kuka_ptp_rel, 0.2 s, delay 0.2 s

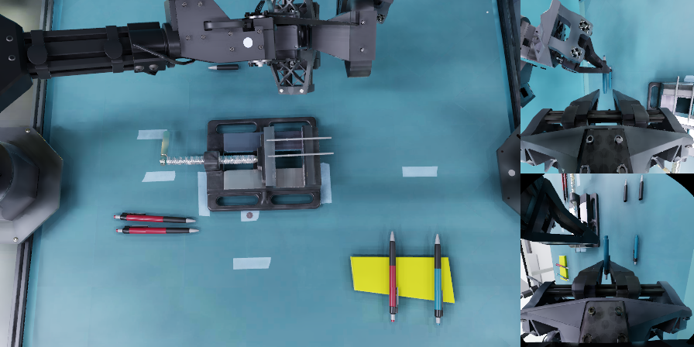R joints -48 20 5 35 77 -54, 220 -108 124, -47 34 -81, 86 0 -50, 8. L joints 13 23 -7 30 47 2, 196 -56 148, 46 -36 -81, -87 0 -50, 26. Camera -156 1 782, 22 3 -98, -1 -100 -4

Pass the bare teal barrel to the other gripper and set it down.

R: GRIP(0.0)
L: PTP_REL {A1 0.82, A2 2.02, A3 -0.96, A4 0.13, A5 -1.34, A6 0.16}
L: GRIP(26.6)
